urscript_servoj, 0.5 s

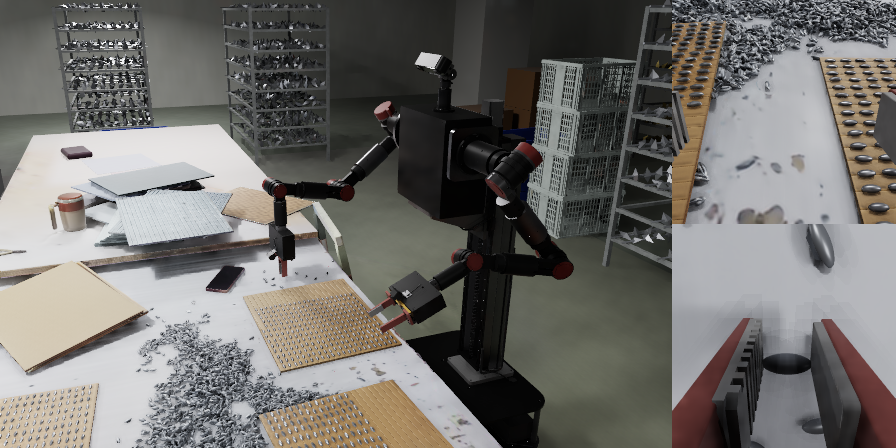R joints 145 -99 -92 -46 -3 102 3, 475 -205 29, -1 1 -100, 9 -100 -1, 18. L joints -49 -89 106 -140 27 35 -20, 382 401 142, 91 0 -42, 1 -100 3, 70. Camera 938 1617 888, -32 -88 -34, -94 34 0
servoj([2.5227, -1.7285, -1.6126, -0.8091, -0.0520, 1.7809, 0.0571]) # right
rq_move(191) # right
servoj([-0.8531, -1.5539, 1.8490, -2.4373, 0.4711, 0.6195, -0.3531]) # left
rq_move(0) # left

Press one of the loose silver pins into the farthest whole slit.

servoj([2.4566, -1.8437, -1.7159, -0.9195, -0.1443, 1.4558, 0.2181]) # right
rq_move(202) # right
servoj([-0.8483, -1.5552, 1.8455, -2.4323, 0.4711, 0.6098, -0.3537]) # left
